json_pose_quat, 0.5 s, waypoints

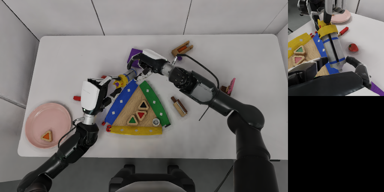R 491 56 117, -36 72 -59, 88 47 4, 41, tips -12 122 171, -10 186 169, -14 119 104, -35 126 109, -55 129 107. L 429 106 161, 55 -71 -43, 59 -3 81, 29, tips 3 124 174, 1 176 171, 10 120 106, 31 124 110, 49 127 105. Camera 150 -7 849, 32 2 -95, -2 -100 -3
{"right": {"position": [0.491, 0.056, 0.117], "rotation": [0.380, -0.450, -0.769, -0.246], "gripper": 0.041, "thumb": [-0.012, 0.122, 0.171], "index": [-0.010, 0.186, 0.169], "middle": [-0.014, 0.119, 0.104], "ring": [-0.035, 0.126, 0.109], "little": [-0.055, 0.129, 0.107]}, "left": {"position": [0.429, 0.106, 0.161], "rotation": [0.531, 0.716, 0.450, 0.052], "gripper": 0.029, "thumb": [0.003, 0.124, 0.174], "index": [0.001, 0.176, 0.171], "middle": [0.010, 0.120, 0.106], "ring": [0.031, 0.124, 0.110], "little": [0.049, 0.127, 0.105]}}

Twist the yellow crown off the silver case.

{"right": {"position": [0.490, 0.057, 0.119], "rotation": [0.380, -0.450, -0.770, -0.247], "gripper": 0.000, "thumb": [-0.012, 0.122, 0.172]}, "left": {"position": [0.412, 0.116, 0.175], "rotation": [0.527, 0.729, 0.432, 0.059], "gripper": 0.000}}
